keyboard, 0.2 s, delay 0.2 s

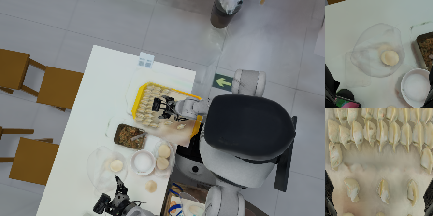R 5 1242 202, -60 79 14, 23 0 97, 119. L -233 1014 -207, -71 56 43, 51 -1 86, 120. Camera 1365, 1 99 16, 100 -1 0

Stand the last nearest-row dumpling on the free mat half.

esc
